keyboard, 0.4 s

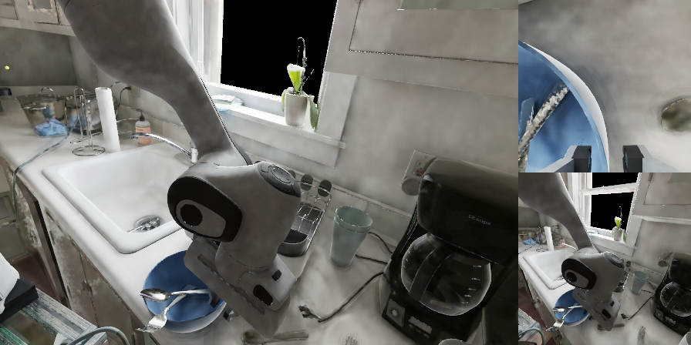R -20 422 312, -23 97 2, 82 21 -53, 22. Camera 483, 5 42 90, 99 -11 0

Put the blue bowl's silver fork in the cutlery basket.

> d4 r23 s1 z2
